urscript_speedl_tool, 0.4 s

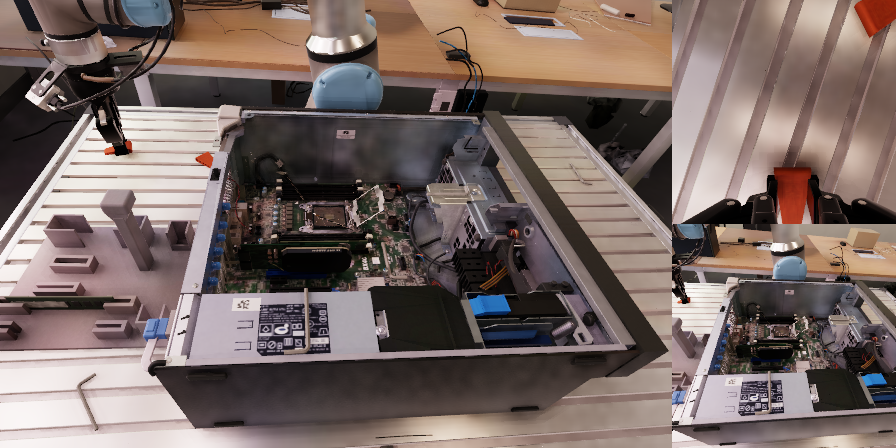R -396 462 625, 0 100 0, 38 0 -92, 27. Camera 484, 5 73 69, 100 -7 0

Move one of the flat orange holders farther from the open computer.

speedl(in_tool([-0.018, -0.031, 0.009, -0.01, 0.00, 0.57]), a=5)
rq_move(254)
